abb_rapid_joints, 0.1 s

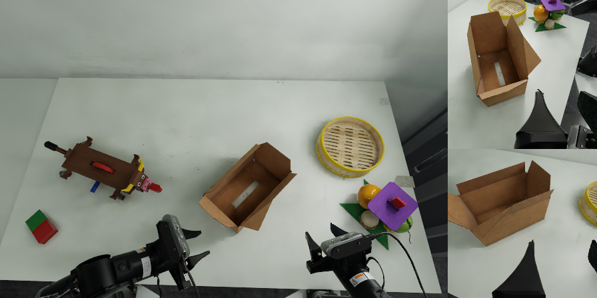R joints -1 27 -39 20 57 -23, 165 -242 253, 76 26 -59, 32 -95 -1, 60. L joints -63 52 -55 -1 44 0, 131 45 284, 33 -71 -62, -89 -45 3, 42. Camera 62 -21 943, 42 2 -91, 2 -100 -2
T_ROB_R: MoveAbsJ [-1.3,27.0,-39.4,19.6,57.2,-23.3], vmax, fine, tool0;
T_ROB_R: g_MoveTo 59.7;
T_ROB_L: MoveAbsJ [-62.7,52.3,-54.6,-0.8,44.2,0.4], vmax, fine, tool0;
T_ROB_L: g_MoveTo 41.5;

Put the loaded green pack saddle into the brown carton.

T_ROB_R: MoveAbsJ [-1.3,27.0,-39.4,19.6,57.2,-23.2], vmax, fine, tool0;
T_ROB_R: g_MoveTo 60.2;
T_ROB_L: MoveAbsJ [-62.9,53.3,-56.9,1.9,44.2,-1.3], vmax, fine, tool0;
T_ROB_L: g_MoveTo 40.3;
